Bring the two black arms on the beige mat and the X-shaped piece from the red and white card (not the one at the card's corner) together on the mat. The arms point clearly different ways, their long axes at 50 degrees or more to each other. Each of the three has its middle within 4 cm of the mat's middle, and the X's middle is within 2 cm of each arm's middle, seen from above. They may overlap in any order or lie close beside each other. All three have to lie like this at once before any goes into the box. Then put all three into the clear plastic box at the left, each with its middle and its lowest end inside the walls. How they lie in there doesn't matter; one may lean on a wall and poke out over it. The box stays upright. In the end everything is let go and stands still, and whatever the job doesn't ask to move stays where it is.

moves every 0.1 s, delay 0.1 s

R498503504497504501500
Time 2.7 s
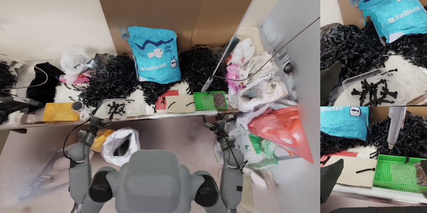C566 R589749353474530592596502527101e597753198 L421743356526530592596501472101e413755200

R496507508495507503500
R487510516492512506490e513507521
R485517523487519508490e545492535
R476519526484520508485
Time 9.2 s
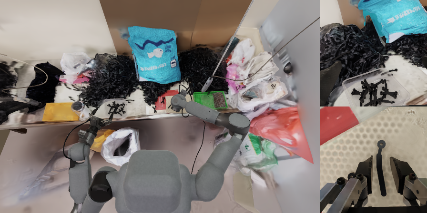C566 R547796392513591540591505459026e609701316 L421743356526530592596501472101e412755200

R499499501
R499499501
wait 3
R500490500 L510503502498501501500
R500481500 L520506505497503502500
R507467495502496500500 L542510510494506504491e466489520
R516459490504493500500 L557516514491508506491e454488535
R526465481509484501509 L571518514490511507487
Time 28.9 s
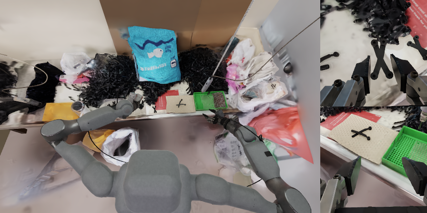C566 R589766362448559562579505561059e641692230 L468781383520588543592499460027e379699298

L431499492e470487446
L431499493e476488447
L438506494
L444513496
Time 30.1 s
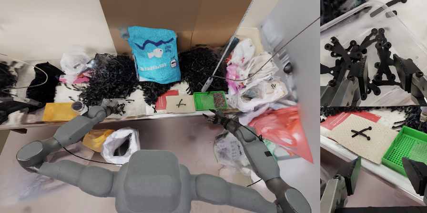C566 R589766362448559562579505561059e641692230 L429793378520588543592499461035e367696271

hold
hold
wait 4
L500490500
L501480500
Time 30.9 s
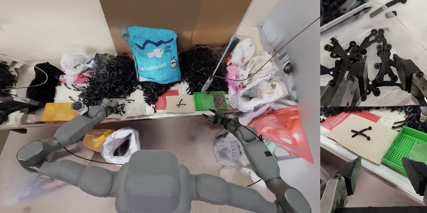C566 R589766362448559562579505561059e641692230 L429793378520588543592499460035e367696271

L518466503501504500500
L534459503501507500500
L555472505502513499500
L566490505501517500500
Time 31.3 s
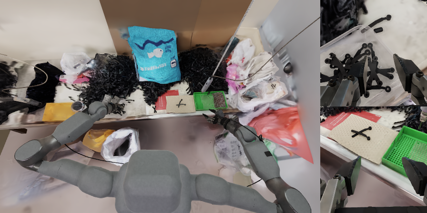C566 R589766362448559562579505561059e641692230 L438781379523588542589499455035e368693275

L569502502499518500500
L567501505500518500500
L564501506501517501500
L565502506500517501500e534490548
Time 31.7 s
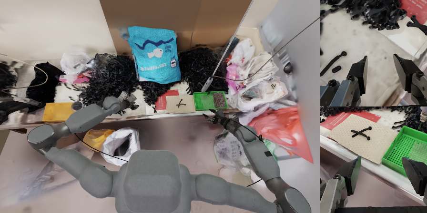C566 R589766362448559562579505561059e641692230 L467780382533588535574499433035e376691293

L567502505500518500500e539488547
L564501508501518500500
L563502508500517501500
L564502508501516501500
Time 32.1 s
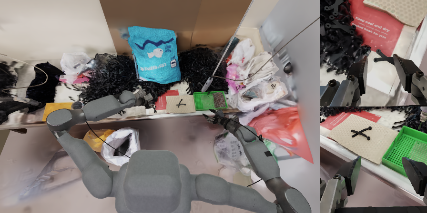C566 R589766362448559562579505561059e641692230 L496781384541588524554498416035e392688312

L565502508501516500500
L565504508500517500500e559491532
L564506509500517500500e565491529
L561508511501516501500
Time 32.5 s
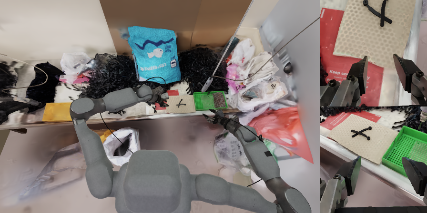C566 R589766362448559562579505561059e641692230 L525783385547588513530498405035e415687327

L554509512501514501500
L548509511501512500500
L532508509501508500500
L519506507501505501500
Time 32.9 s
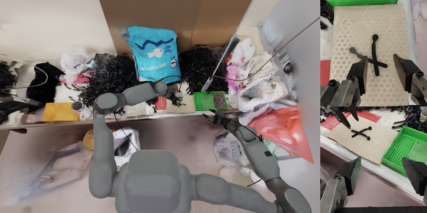C566 R589766362448559562579505561059e641692230 L548785388548587503510498400035e438688335

L507504505
L501501503
hold
hold
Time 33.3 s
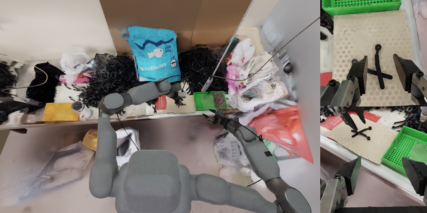C566 R589766362448559562579505561059e641692230 L552786390548588502507499400035e444689336

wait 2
L500504501
L501507501
L503513501500499500494
L505516500500499500494
L504516500499500500493
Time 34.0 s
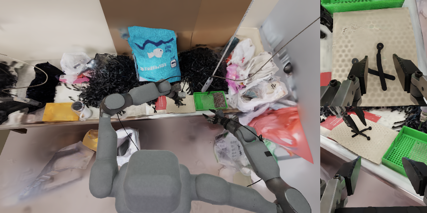C566 R589766362448559562579505561059e641692230 L552790390548588503507499400032e445691336

L502515501
L500512501
L500510500
L501506500
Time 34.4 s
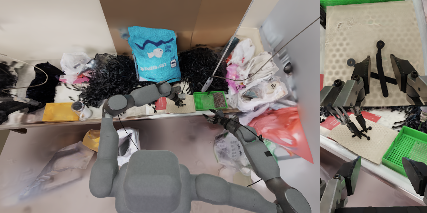C566 R589766362448559562579505561059e641692230 L553795390548588502507498400027e447694336

L501503500
L500502500501500500494e497506500
L500502500501500500494e497505500
L500501498499499500489
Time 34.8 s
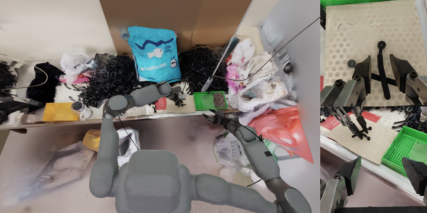C566 R589766362448559562579505561059e641692230 L553796391548588503507500400024e447696336

L500501498499500500489
L499501499500500500490
L499501500500500500492
L500501500500500500493
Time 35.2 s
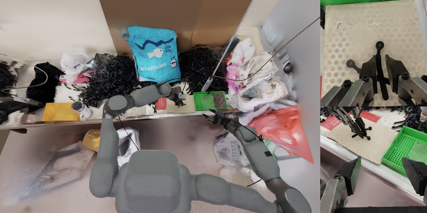C566 R589766362448559562579505561059e641692230 L553796391548588503507499400013e447696336

L500500500500500500494
L500500500500500500495
L500500500500500500495
L500500500500500500504
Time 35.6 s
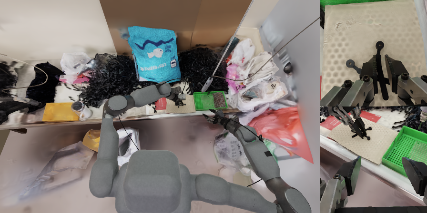C566 R589766362448559562579505561059e641692230 L553796390548588503507499400012e447696336

hold
hold
hold
L500492500500500500490
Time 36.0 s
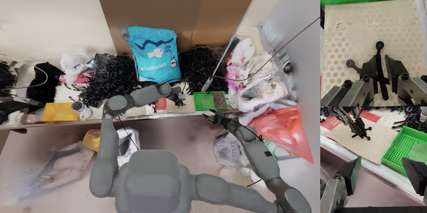C566 R589766362448559562579505561059e641692230 L553796390548588503507499400012e447696336

L499484500
L494467500
L491454500501499500490
L467463498
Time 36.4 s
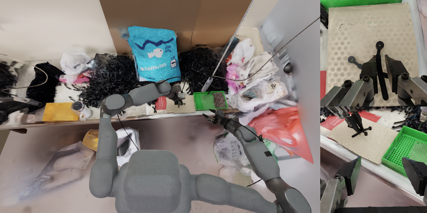C566 R589766362448559562579505561059e641692230 L551789390547588502508498400012e442692335

L446478492501499499490
L432492491
L433497488500499500490
L434498488
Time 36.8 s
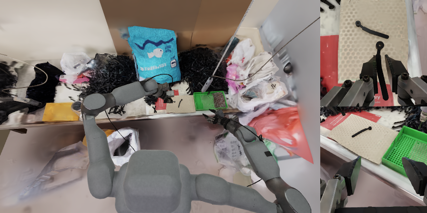C566 R589766362448559562579505561059e641692230 L528781388547588505511499401012e422684330

L434499488
L434498490500499499490e449498471
L433498490500498499490e450500468
L434498490
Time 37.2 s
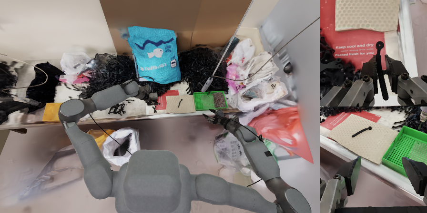C566 R589766362448559562579505561059e641692230 L499781383547588505512499401012e401681319

L435498490500499500490
L434498492
L433497492500498500490e463508461
L432498493e465512459
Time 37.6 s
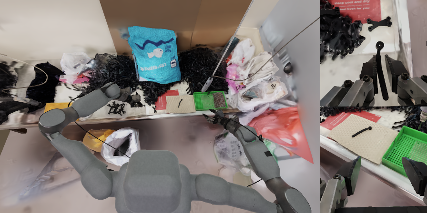C566 R589766362448559562579505561059e641692230 L471781378547588505514499401012e385681304

L435497493500498498490
L434498495501497499490
L431498496501497500490
L439504496
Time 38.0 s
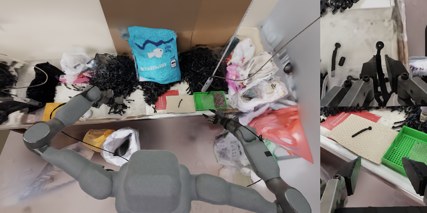C566 R589766362448559562579505561059e641692230 L444781374547588506516498401012e374685288

L446511498501498500490e489514479
L467520499e494516489
L487526501
L499522501
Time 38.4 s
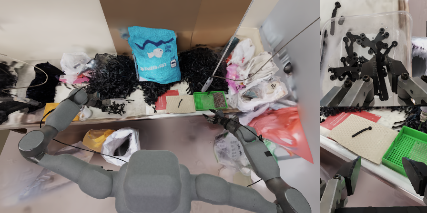C566 R589766362448559562579505561059e641692230 L425787372547588507518499402012e370689281

L501517501
L501508501500499500514
L501502501500499500513
L501499502500500500510
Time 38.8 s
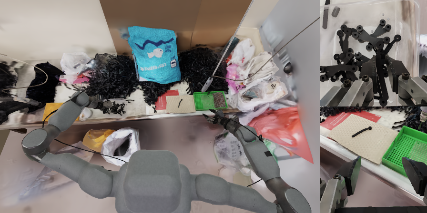C566 R589766362448559562579505561059e641692230 L425793372547588508518499402017e371690283

L502498501
L502498501
L501499501
L501499501
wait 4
L501489501
L501479501
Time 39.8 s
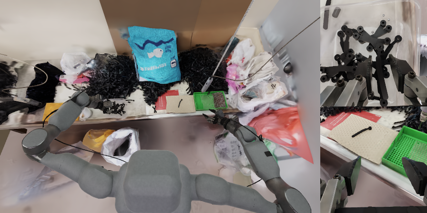C566 R589766362448559562579505561059e641692230 L425793372547588507518498402023e371690283

L519467504501497499500
L535462507501493499500
L557475508501491499500
L568492509501488500500
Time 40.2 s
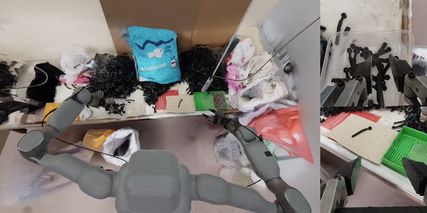C566 R589766362448559562579505561059e641692230 L434781375546588512527499404023e370688282

L574502505500488500500e509512521
L573503504500488500500e513516526
L573502505500488499506
L573502505500488499506
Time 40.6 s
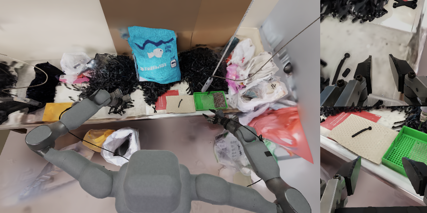C566 R589766362448559562579505561059e641692230 L461781381542588522548500412024e375691291

L572503506500487500506
L571503506499487500500e541493548
L568503506500488501500
L567503509501487501500
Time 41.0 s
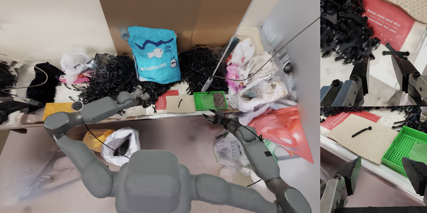C566 R589766362448559562579505561059e641692230 L490781385537588530566499425030e389692309

L570504509500486500500
L570504510500486499500
L569505510500486499505e570507534
L568507509500486500505e574508528
